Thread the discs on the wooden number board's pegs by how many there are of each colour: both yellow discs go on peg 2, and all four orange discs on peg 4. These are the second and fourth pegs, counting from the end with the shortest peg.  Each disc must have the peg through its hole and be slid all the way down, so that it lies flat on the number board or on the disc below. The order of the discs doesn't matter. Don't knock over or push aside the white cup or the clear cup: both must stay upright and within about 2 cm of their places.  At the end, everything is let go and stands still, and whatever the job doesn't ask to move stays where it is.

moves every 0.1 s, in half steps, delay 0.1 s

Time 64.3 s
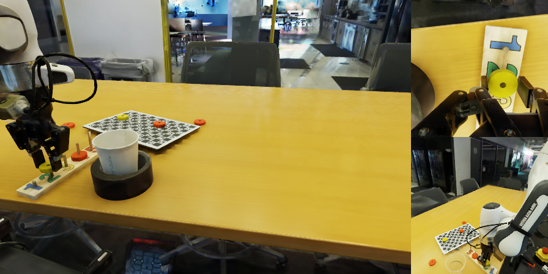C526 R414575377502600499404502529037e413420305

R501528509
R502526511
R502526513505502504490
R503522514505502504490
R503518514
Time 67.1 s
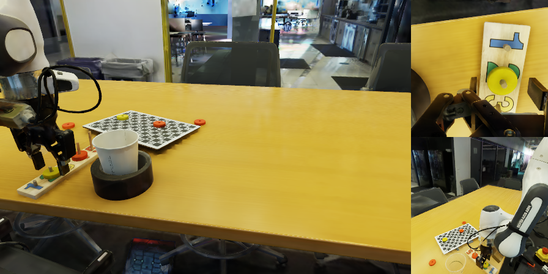C526 R414577379500600500405500531061e416422309

R527380542
R534394564501498498500
R535420574
R533448578
R526476556
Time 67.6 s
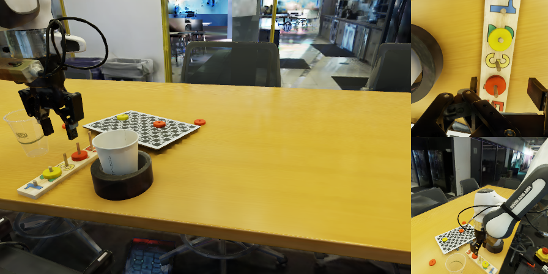C526 R419560390502600502405501532060e411420300

R522492563495496502500
R516504572495496502500
R513506588495496502500
R508508571
R500514577495500502500
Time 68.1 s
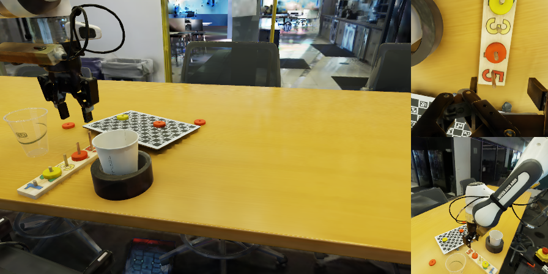C526 R423557403502600502405501531060e416421307

R492518580
R488518591
R486516574
R475520574
R466524575
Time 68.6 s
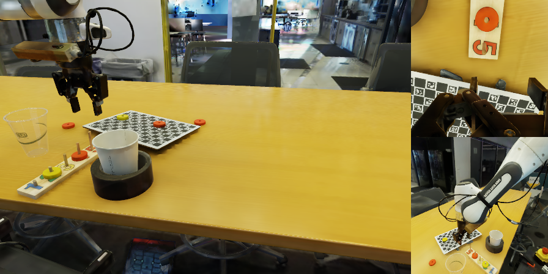C526 R423559417501600502405501531060e422425319

R458526585
R464524568
R458528568
R453530566496502501500
R443532573
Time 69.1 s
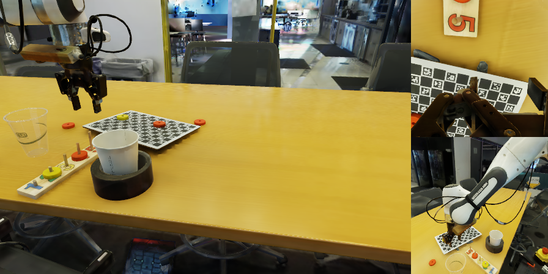C526 R416562431501600502405500531060e425432331

R452526557
R443530556
R440532555
R430534557
R442528547
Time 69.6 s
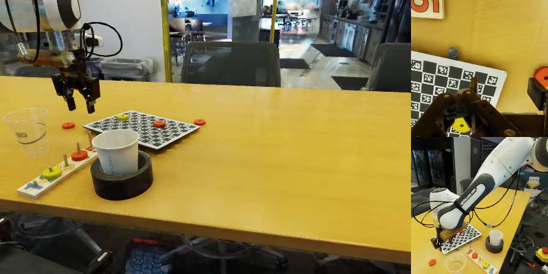C526 R407566440500600502405500532060e424438339

R437532543
R438532541
R439532537496502499500
R441534532
R451536524
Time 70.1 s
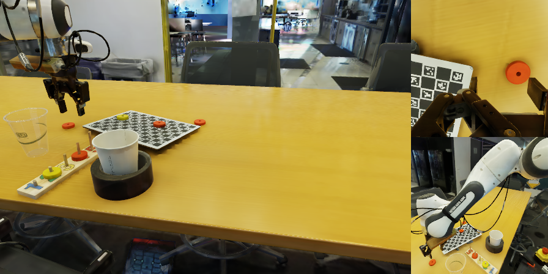C526 R395572448500600501405499533060e421445347

R459534519
R472526511
R483526506
R490524503
R493524502
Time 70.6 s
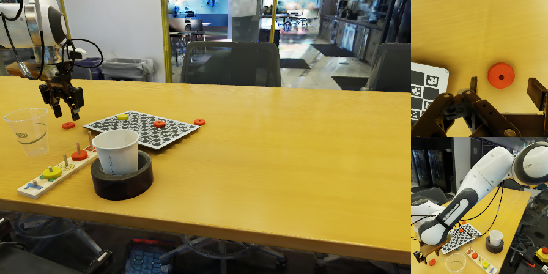C526 R391576450500600501406499533060e420450351

R493524502
R491524501
R491524501
R490520503
R490516505
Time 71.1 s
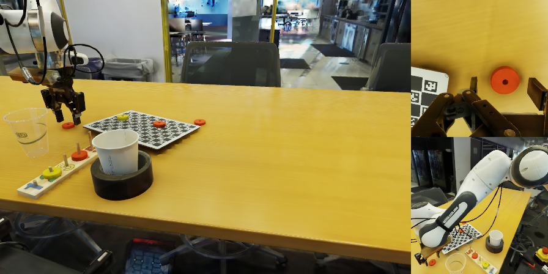C526 R391580450500600499406500533060e420452353

R490510505
R490508505
R488506504
R488506504
R490504505
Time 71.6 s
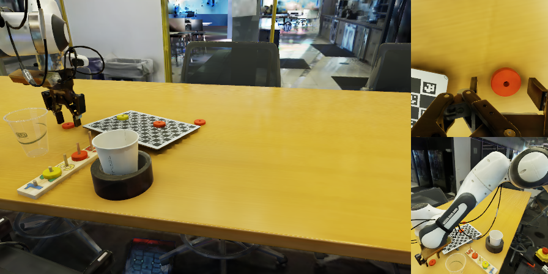C526 R391581450500600499406501533060e419453353

R492504504
hold
hold
hold
hold
